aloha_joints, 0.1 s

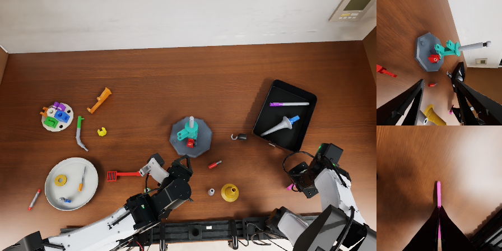R joints -36 73 28 -39 4 26, 143 -365 20, 5 -11 -99, -88 -47 1, 4. L joints -63 59 20 0 -34 -96, 208 41 121, 77 -33 -54, 35 -49 80, 56. Camera 30 31 903, 37 -2 -93, -5 -100 0
[-1.093, 1.028, 0.352, -0.008, -0.587, -1.670, 0.59, -0.629, 1.276, 0.495, -0.689, 0.067, 0.455, 0.04]

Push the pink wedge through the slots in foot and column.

[-0.960, 0.907, 0.381, -0.039, -0.212, -1.621, 0.51, -0.581, 1.071, 0.602, -0.834, -0.011, 0.580, 0.00]
